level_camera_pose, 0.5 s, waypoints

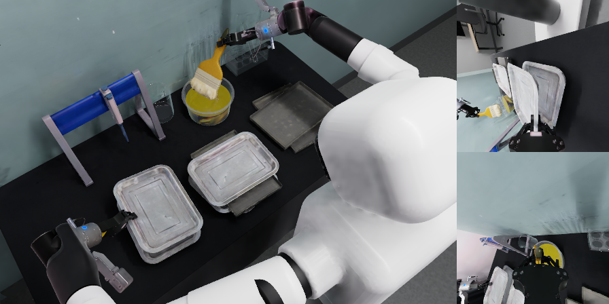R -20 847 950, -82 53 20, 53 61 59, 12. L -269 1003 424, 46 67 58, -59 72 -37, 8. Camera 1103, 0 84 54, 100 0 0
R495712488418553520553561559012 L433751356546567558441572463008

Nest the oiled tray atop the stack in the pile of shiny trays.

R495712487418553520553561559000 L431752356547566558441573465000
